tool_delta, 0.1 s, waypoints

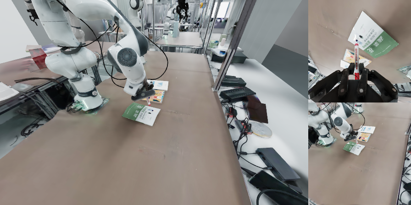R -60 409 598, 9 81 58, -95 25 -20, 15. Camera 580, 0 64 77, 100 0 0

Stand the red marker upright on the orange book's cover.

R482484515504488509485
